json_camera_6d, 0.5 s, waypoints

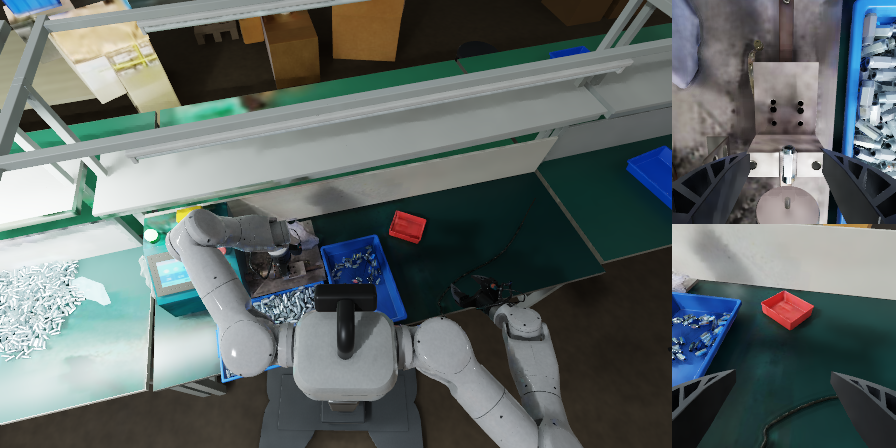R 433 203 1150, -31 -36 88, 93 -33 20, 80. L -199 169 1327, 1 52 85, 25 82 -51, 61. Camera 1314, -1 -52 -85
{"right": {"position": [0.433, 0.203, 1.150], "rotation": [-0.216, -0.875, -0.432, 0.925, -0.325, 0.196], "gripper": 0.080}, "left": {"position": [-0.199, 0.169, 1.327], "rotation": [0.967, -0.222, 0.123, 0.254, 0.824, -0.507], "gripper": 0.061}}

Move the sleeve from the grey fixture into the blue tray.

{"right": {"position": [0.433, 0.203, 1.150], "rotation": [-0.216, -0.875, -0.432, 0.925, -0.325, 0.196], "gripper": 0.080}, "left": {"position": [-0.200, 0.161, 1.313], "rotation": [0.997, -0.067, 0.024, 0.070, 0.854, -0.516], "gripper": 0.039}}
